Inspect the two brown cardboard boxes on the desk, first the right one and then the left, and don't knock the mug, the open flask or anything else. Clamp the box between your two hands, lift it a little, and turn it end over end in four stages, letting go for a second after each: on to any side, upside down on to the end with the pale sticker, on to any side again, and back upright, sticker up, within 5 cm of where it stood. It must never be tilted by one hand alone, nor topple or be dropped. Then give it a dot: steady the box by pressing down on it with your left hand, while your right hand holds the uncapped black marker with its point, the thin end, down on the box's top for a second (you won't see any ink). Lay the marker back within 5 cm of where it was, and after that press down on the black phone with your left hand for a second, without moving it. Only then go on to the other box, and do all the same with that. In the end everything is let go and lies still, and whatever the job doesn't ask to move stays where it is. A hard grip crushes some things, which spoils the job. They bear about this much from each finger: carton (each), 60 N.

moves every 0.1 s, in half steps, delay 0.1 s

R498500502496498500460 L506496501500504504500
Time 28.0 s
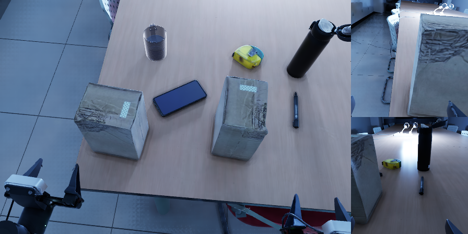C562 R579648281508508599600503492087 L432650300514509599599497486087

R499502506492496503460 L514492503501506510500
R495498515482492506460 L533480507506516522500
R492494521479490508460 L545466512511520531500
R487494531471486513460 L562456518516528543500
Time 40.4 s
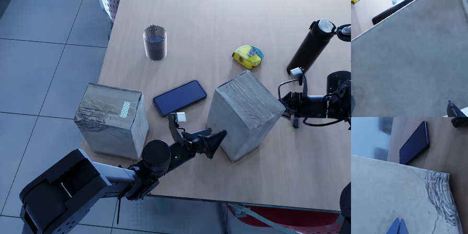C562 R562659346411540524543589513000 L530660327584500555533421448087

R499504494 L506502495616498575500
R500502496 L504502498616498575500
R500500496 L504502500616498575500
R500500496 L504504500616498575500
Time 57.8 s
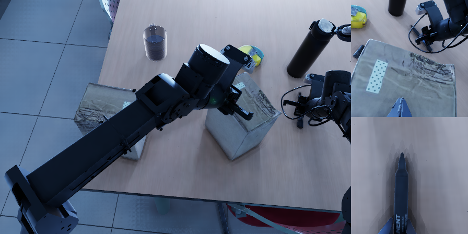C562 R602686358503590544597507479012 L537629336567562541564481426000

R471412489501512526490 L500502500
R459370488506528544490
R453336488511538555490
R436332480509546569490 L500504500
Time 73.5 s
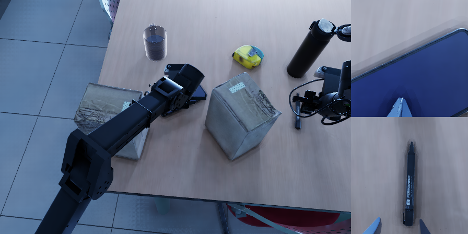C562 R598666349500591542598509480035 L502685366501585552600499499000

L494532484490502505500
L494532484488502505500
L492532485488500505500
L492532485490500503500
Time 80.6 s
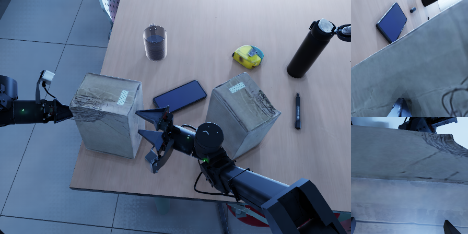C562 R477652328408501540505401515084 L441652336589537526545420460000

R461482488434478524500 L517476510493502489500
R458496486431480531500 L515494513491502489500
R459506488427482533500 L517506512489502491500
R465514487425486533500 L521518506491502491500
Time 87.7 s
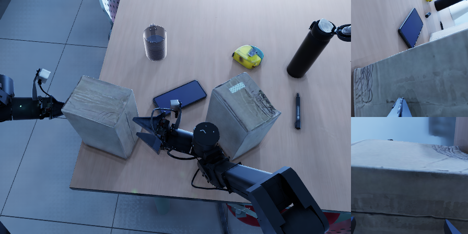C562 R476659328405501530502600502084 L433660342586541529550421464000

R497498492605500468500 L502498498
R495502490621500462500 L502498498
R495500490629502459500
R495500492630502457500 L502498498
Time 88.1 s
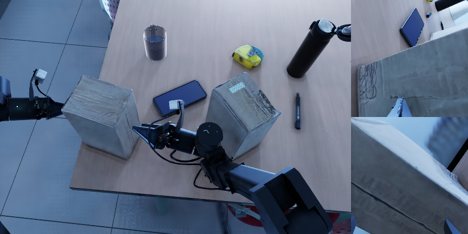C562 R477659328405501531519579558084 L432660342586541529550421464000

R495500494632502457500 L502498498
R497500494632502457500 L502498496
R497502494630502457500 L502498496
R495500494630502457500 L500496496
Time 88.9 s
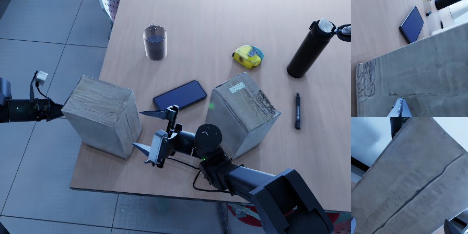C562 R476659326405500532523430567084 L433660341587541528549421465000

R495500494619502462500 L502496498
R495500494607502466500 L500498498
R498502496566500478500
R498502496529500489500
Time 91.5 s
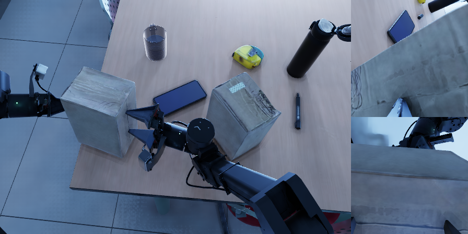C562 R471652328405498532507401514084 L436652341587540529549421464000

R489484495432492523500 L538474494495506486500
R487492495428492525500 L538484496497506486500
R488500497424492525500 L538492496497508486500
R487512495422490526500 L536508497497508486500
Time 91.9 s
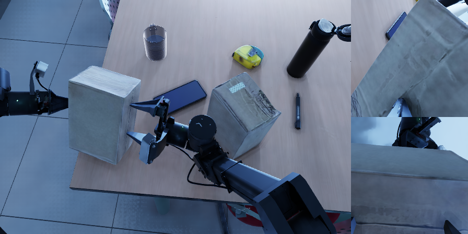C562 R472651329405498532519417552084 L437651342587540530549421464000

R485524495422490526500 L536520495495508486500
R485534495424492525500 L534530495495506486500
R483538494428492525500 L534536495495506486500
R483540492434492524500 L534540495497506486500
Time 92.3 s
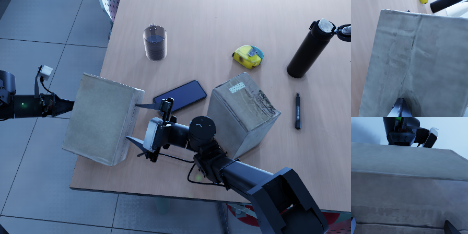C562 R472657330405500532528454584084 L437657342587540530549421464000

R485540491440492522500 L534542495497508486500
R485536491452492519500 L533540493495508486500
R483534492459494516500 L531538493497508486500
R483522490479494512500 L531528491497506486500
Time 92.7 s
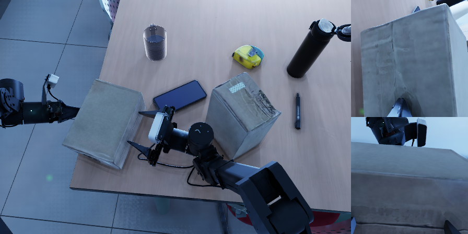C562 R472667331405501531531490595084 L438667343587540529549420464000

R483514490493494507500 L531520491497506486500
R485510491500496504500 L527520491495506490500
R487516491500496502500 L523528492493506493500
R496514496498498502500 L508524497496502498500
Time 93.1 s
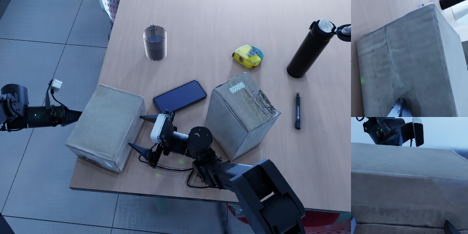C562 R472672331405500531531497595084 L438672343587539529548420464000

R506514499496500500500 L492522505501500506500
R522510494494498499500 L477518508499500508500
R537506488 L461514512497500506500
R520498474 L467510491
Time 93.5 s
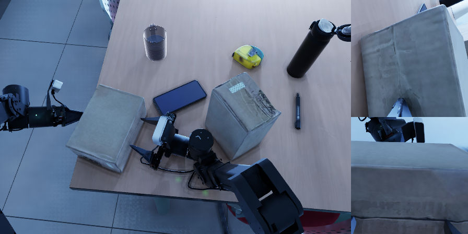C562 R474675330405501531531499595084 L436673344588539529548420463000

R499488466 L477510468
R482490460 L488510459
R482494462 L490504461
R492494483 L494504476
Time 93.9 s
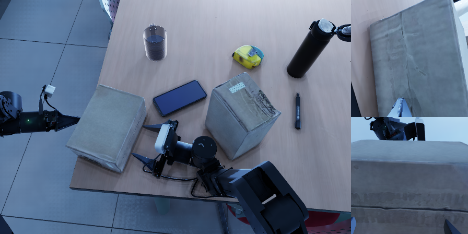C562 R475674323405501530530499595084 L433674339588539529547419464000

R500494496 L495506490
R502494502 L498506498
R502494502 L498506498
R502494502 L498506500
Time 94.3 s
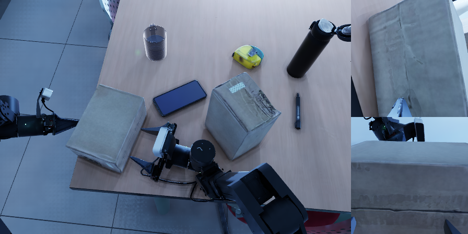C562 R474674322405501530530499595084 L432674337587539529548420464000

R502496502 L498506500
L498504500
hold
hold
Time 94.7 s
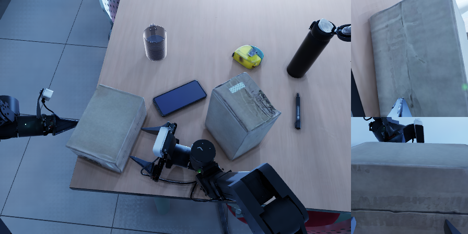C562 R474673322405501530530499595084 L432674337587540529549420464000

hold
hold
R490500505 L506502497
R483500510 L512504495
R475502508500498500500 L519502492
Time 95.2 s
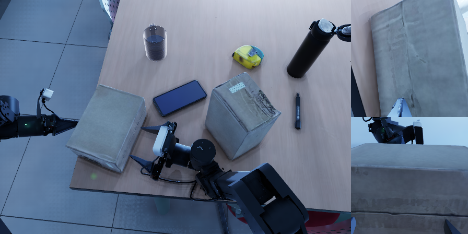C562 R473672323405500531531498595084 L432675337587540529549420464000

R472512505 L524500494
R473510495498496498500 L529496487495502494500
R473502487498494500500 L534494481489504489500
R476488484500494500500 L531474485493504487500
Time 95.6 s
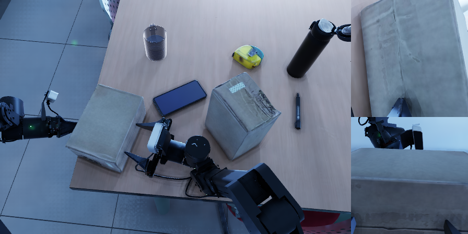C562 R470671324405499530530497595084 L435675336587541529549421464000

R479472486 L529454489496504484500
R481456486488494505500 L531434489496504484500
R482444484475494510500 L533424489496504482500
R486444483459494514500 L537424488494506482500
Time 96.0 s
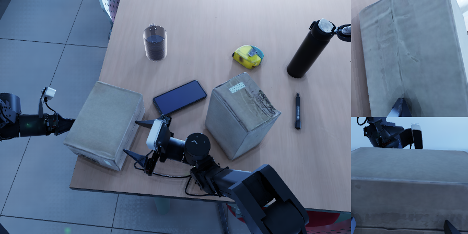C562 R470666324405499530530502595084 L435670336586542529550421464000

R487446485447492515500 L539426490494506482500
R490448485437492518500 L541426492494506482500
R493450487432492521500 L546426494496506482500
R495456486426490521500 L548432493496506482500
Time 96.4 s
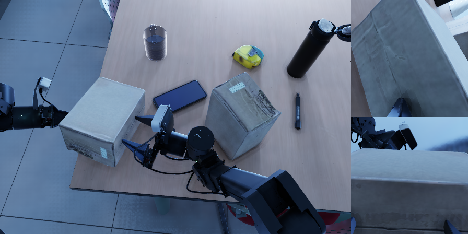C562 R471656325405498532529535589084 L436659336586542529550421464000

R495460486424490523500 L546436496496506482500
R490468485422488524500 L544448494494506482500
R487474485422488526500 L540454494496506482500
R483486486424486525500 L536468497496506482500
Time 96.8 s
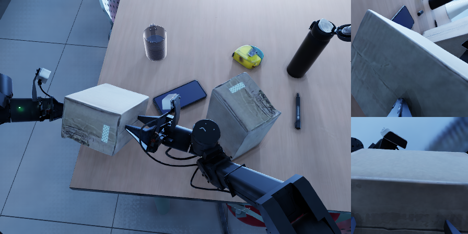C562 R474650327406500533522575563084 L439653338586541529550421464000

R481490486428486525500 L534474497496506482500
R481496486436486524500 L534484497496506482500
R479504486442488522500 L534494497498508484500
R479512486454488519500 L534504497498508484500
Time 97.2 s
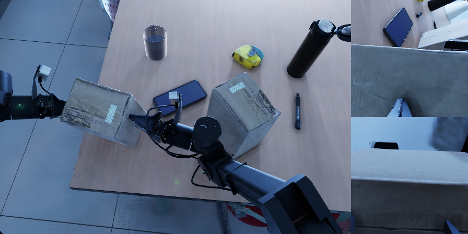C562 R475651329405500533508597523084 L439652339586541529550421464000

R479514486461488516500 L532510495498506484500
R481514486479490512500 L531512493496506482500
R480512484493490507500 L531510493496508482500
R480512484500492504500 L527516491495506486500
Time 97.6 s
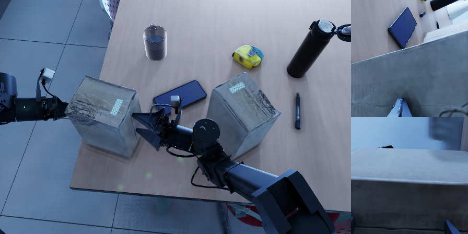C562 R475656329405501532501600500084 L439656340586541529550421464000

R483516486502492504500 L523524490495506490500
R493508491504494502500 L508516499500502496500
R504504496502496502500 L493512507502500502500
R517502488 L477510508
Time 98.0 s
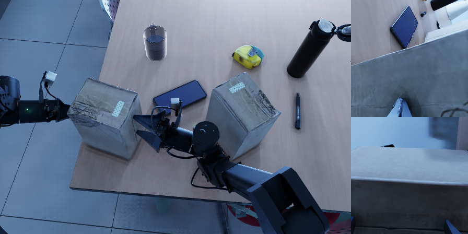C562 R475658329405500531500600500084 L440659340587540529549420464000

R532500483 L463506512
R525498488 L471500507
R510494497 L490502501
R500498496
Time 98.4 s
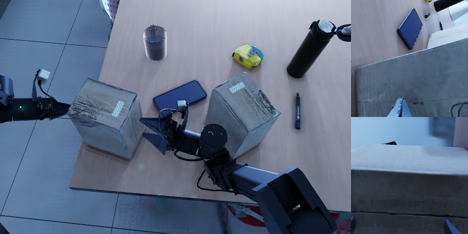C562 R480659328405500531500600500084 L435659342586541529550421464000

R495500494
R495500494
R495500494
R496500496
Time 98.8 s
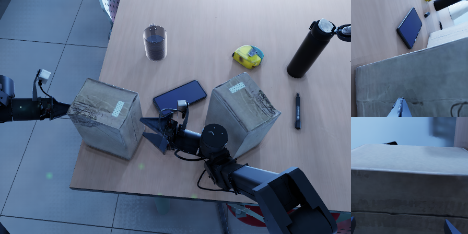C562 R480659328405500530500600500084 L435660342587541529549421464000

hold
hold
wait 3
R502494500501502494460 L498496500
R506486501503504490460 L498494500498498502500
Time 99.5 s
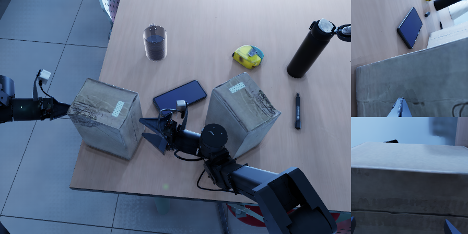C562 R479658327404500529500600500078 L435660342587541529549421464000

R513468505506510479464 L496486500496498504500
R519458508507516471483 L494480501495496507500
R531448507508522461494 L494468501493494507500
R541446504510526453500 L492464501491492509500
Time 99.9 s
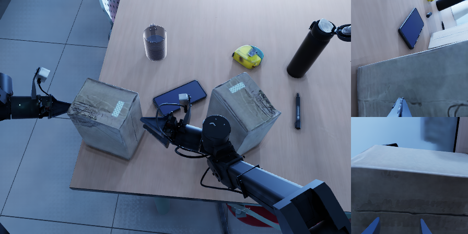C562 R481650328407510535512599504036 L434658342585544529552422466000

R557444507511530447500 L492462501491492509500
R569442509511532443500 L492458501491492511500
R590442513510532441500 L492456499489490511500
R606444516508532439500 L492454497489490511500
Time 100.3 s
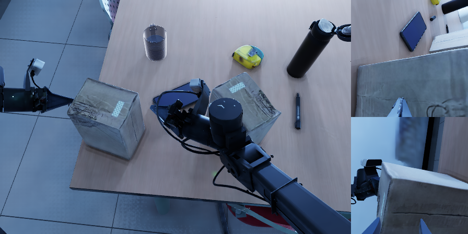C562 R491635329421532552542590508036 L432651343581550531558424471000

R625454520506528441500 L494454497487490511500
R639460523505526443500 L496456496487488511500
R645476524499520448500 L501456494487488511500
R645486526497516452500 L501458492489490513500
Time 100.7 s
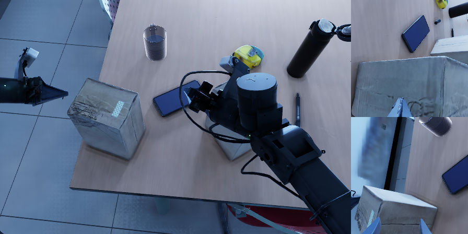C562 R512623333445551566570571504036 L431643343575557532565427479000

R645506526492512459500 L505462491489490513500
R644518530488508463500 L507466489487490511500
R642540531485506467500 L513468489487490511500
R635552527483502471500 L515472487487492511500
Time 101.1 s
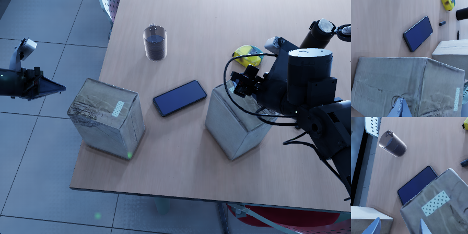C562 R539621340464563569585553495036 L433636342569565532571431487000

R629564524480502478500 L519476486487492511500
R625570522480500480500 L521478484487492509500
R616584519478500482500 L526482481487494509500
R612590515478502482500 L528484481485494510500
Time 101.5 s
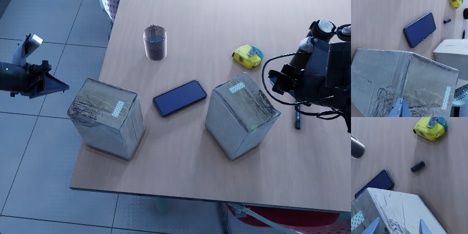C562 R565632346476574563591540487036 L437632340564571529576435494000

R604600512476502480500 L532490481485494510500
R601606510476502478500 L532492481485494510500
R593614509473500474500 L532494481485496510500
R587616506473500472500 L532494481487496509500
